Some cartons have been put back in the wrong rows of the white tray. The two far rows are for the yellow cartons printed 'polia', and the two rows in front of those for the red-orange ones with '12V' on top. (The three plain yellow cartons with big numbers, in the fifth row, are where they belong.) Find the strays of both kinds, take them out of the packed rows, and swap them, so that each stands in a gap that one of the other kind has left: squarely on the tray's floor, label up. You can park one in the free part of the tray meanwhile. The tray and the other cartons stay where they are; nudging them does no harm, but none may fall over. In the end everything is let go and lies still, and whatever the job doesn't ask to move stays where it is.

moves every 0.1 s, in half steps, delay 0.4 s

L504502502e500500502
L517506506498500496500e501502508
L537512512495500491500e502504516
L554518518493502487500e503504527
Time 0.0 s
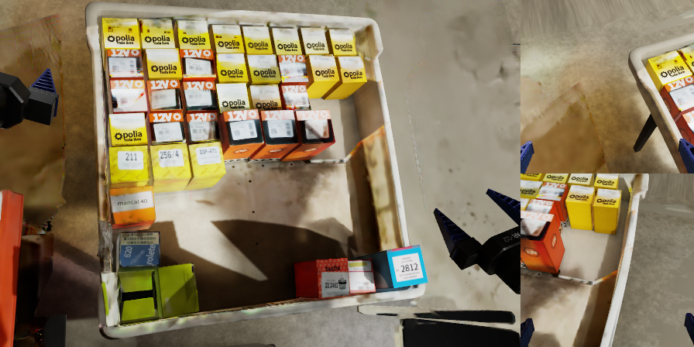C567 R630651291473557578594498534104e664568186 L468654326516560578598499480103e471612209

L572524522490504485500e506506533
L588528522488502483500e508506539
L602528524486502482500e509506543
L610530523484504482500e510504551
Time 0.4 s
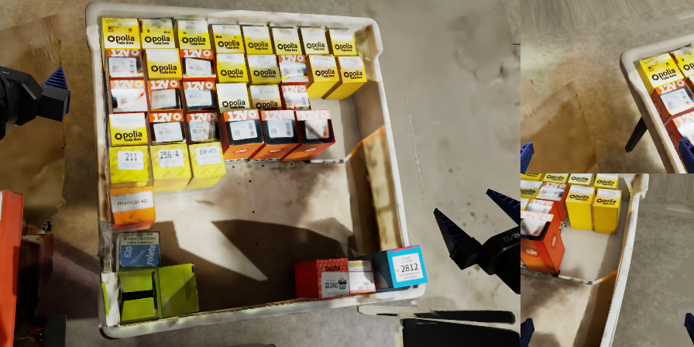C567 R630651291473557578594498534104e664568186 L475656328520561577598493480103e472612212

L617530519482506484500e512502556
L621534514479504486500e514500558
L622532508479504488500e517498560
L618532503479504494500e519496563
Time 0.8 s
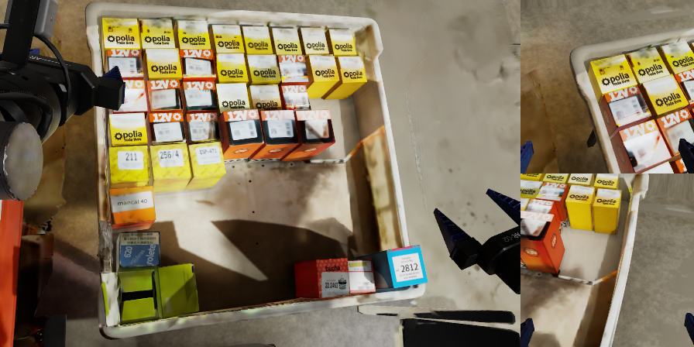C567 R630651291473557578594498534104e664568186 L495662333529565570596477481103e473613220

L609534498480502498500e519492563
L601532495482502502500e519488563
L585534492483500506500e521484563
L573532492485498510500e521482561
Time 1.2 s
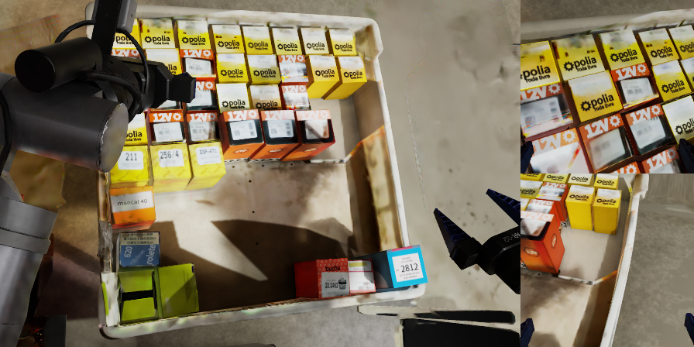C567 R630651291473557578594498534104e664568186 L519669335536573558593466485103e476613233

L555532494488496515500e523480559
L540526501494494517500e522476557
L526524505496492518500e522474553
L511520511500492520500e522474551
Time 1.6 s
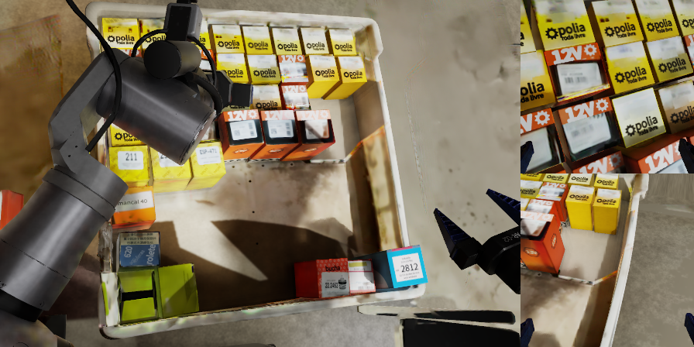C567 R630651291473557578594498534104e664568186 L538676334533581549594467491103e481610245

L498514518506492521500e521472547
L489508525510492521500e520472540
L480502530512490519500e520474538
L478496534512490517500e518474534
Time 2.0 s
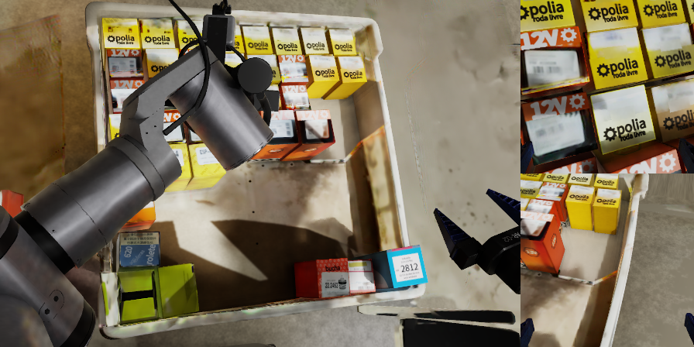C567 R630651291473557578594498534104e664568186 L543680334522585548597477498103e485606255

L476490536514492516500e517476530
L476486537515492514500e515478526
L476486534513494514500e514482522
L481486528511496509500e510484515
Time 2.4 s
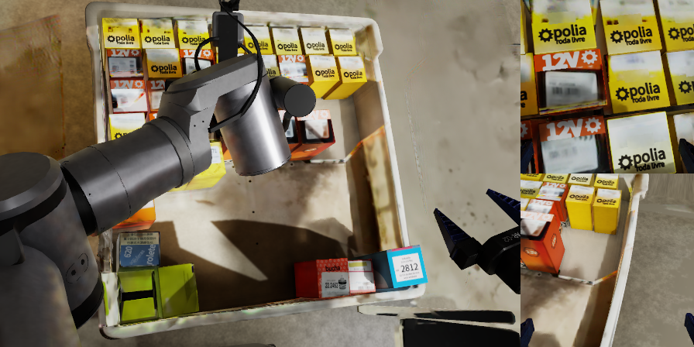C567 R630651291473557578594498534104e664568186 L540681340504583556599491506103e489600264

L488490521509496507500e507488511
L490494515506498505500e505494507
L497496506e502498502
hold
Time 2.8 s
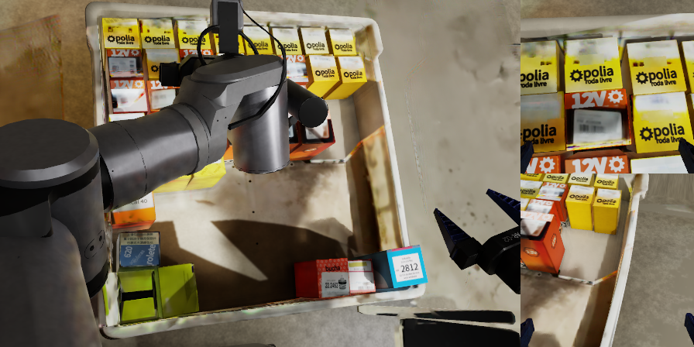C567 R630651291473557578594498534104e664568186 L536679347495577563599498510103e491596269

hold
hold
hold
L498504504500498500460
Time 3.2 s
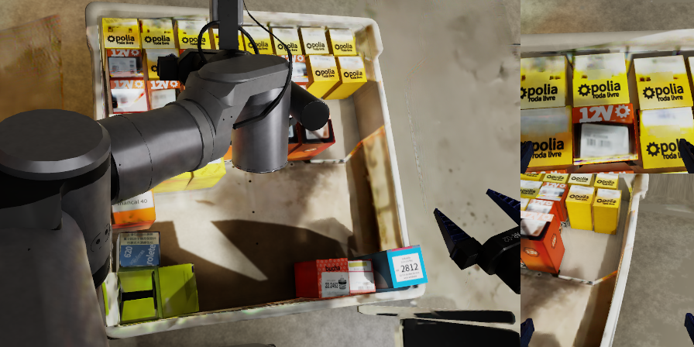C567 R630651291473557578594498534104e664568186 L535678349493576565599500511103e492595270

L497508508500496500460
L499508508500496500466
L499508506500498500485
L499510506500500500495
L500510504
L500512502
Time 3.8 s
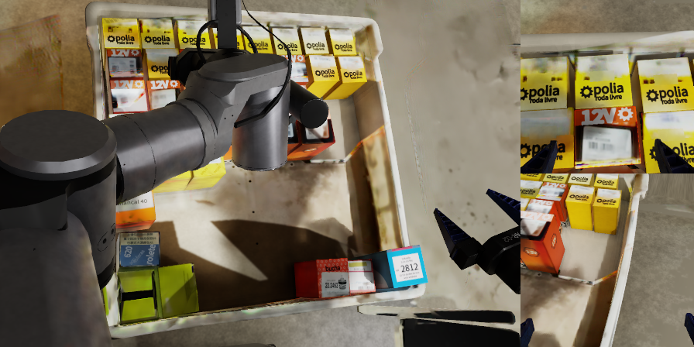C567 R630651291473557578594498534104e664568186 L534679350491576565599500513060e494595270

L500512502
L500512502
L500514502
L500514500
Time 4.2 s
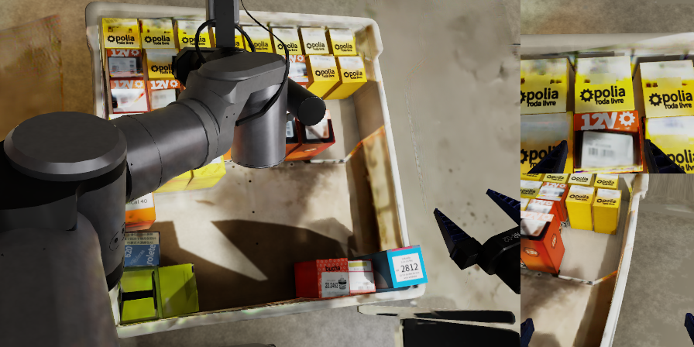C567 R630651291473557578594498534104e664568186 L534681351492576565599500513055e495595270

L500512500
L500514498
L500516498
L498514498
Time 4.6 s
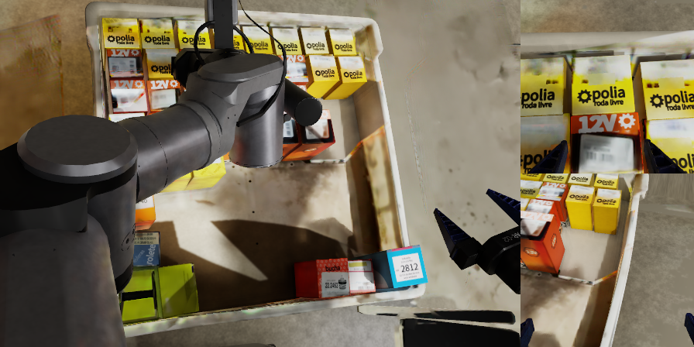C567 R630651291473557578594498534104e664568186 L534683351492576565599500513055e497596269

L500514498e509496505
L500514498e511496505
L500512500
L500514498
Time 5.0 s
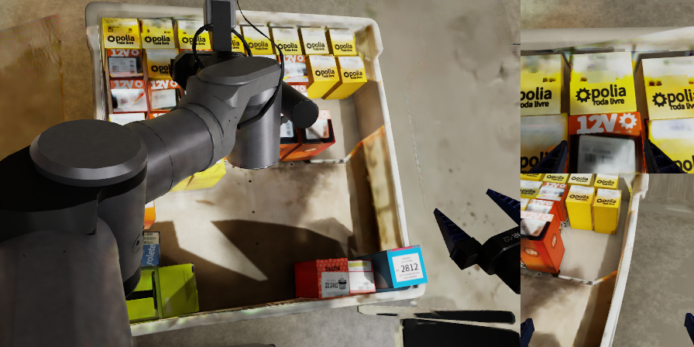C567 R630651291473557578594498534104e664568186 L534685352492576565599500513055e499596269

L502510498
L500510498
L500512496
L501514494
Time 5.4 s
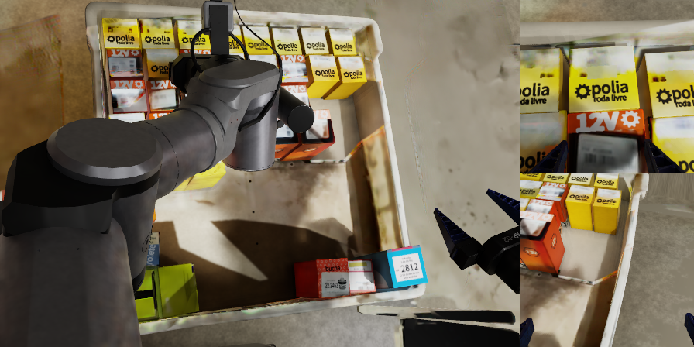C567 R630651291473557578594498534104e664568186 L534688352492576565599500513055e501596269

L499516492
L500500500
L500500500500500500500
hold
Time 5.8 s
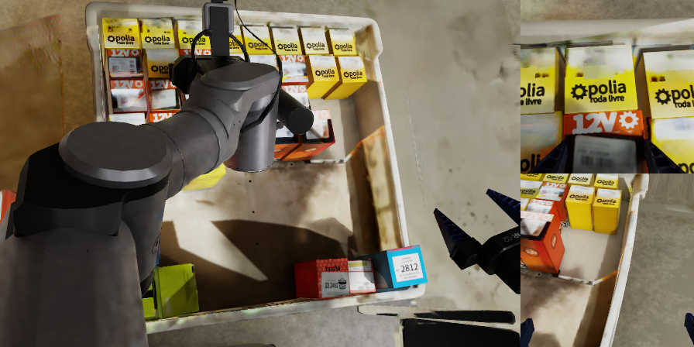C567 R630651291473557578594498534104e664568186 L534689352492575565599500513055e502596269

hold
L500504498
L500504498
hold
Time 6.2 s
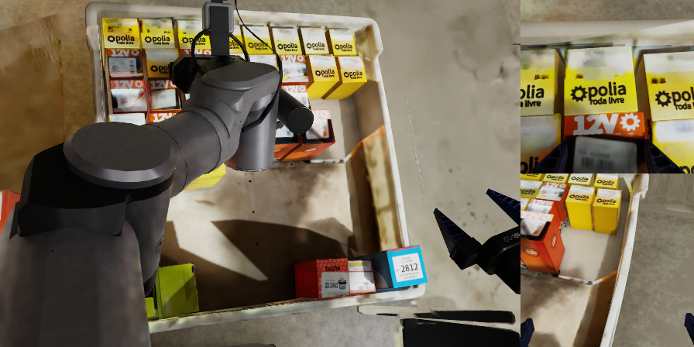C567 R630651291473557578594498534104e664568186 L534689352491575566599500513054e503596269

hold
L500504496498500500512
L501506494498498500512
L501510492498498498506
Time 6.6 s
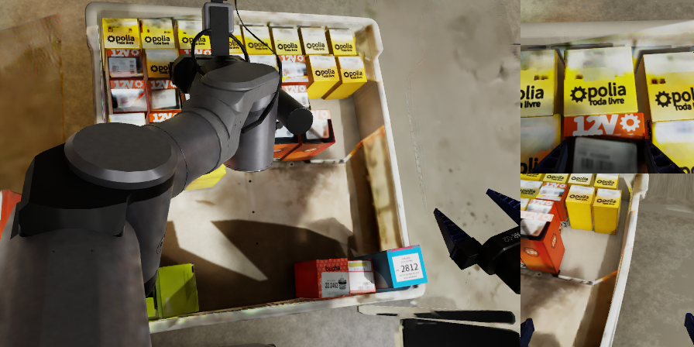C567 R630651291473557578594498534104e664568186 L534689352492575566599500513054e503596269

L501512492
L501518490498500500495
L500520486498500500495
L498518486496498500482
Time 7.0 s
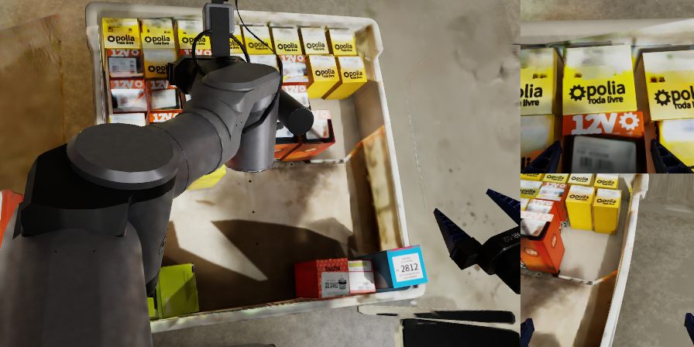C567 R630651291473557578594498534104e664568186 L535689352491575566599500513065e504597269

L496518483496498500484
L494512485498498500491
L498510486498500500493
L497504492496500500493
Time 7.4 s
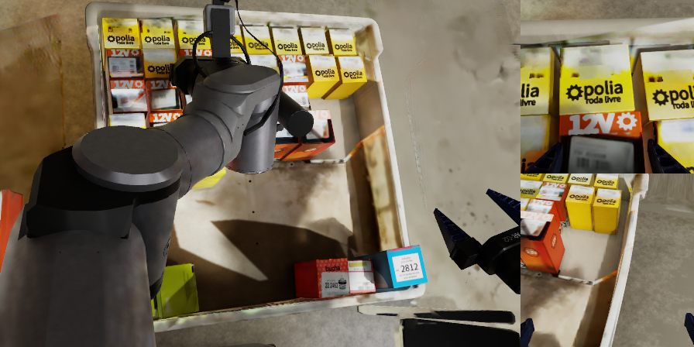C567 R630651291473557578594498534104e664568186 L535690352492575566599500513053e504597268

L496496496496498500493
L496468498498498500504
L498440502
L505424507e450464529
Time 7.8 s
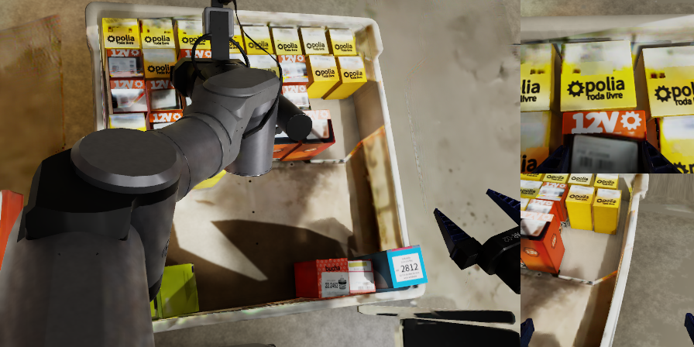C567 R630651291473557578594498534104e664568186 L535690352492575566599500512051e503597268

L511422507e458460529
L507422509
L505424507
L507422507
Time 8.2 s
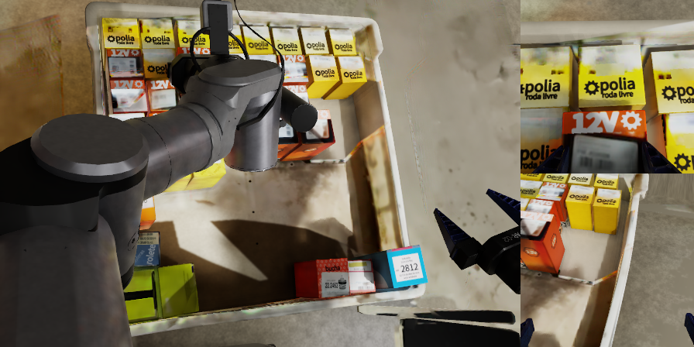C567 R630651291473557578594498534104e664568186 L533682350490576564599500515051e496594271

L507422507
L512436497
L516448486
L513472489
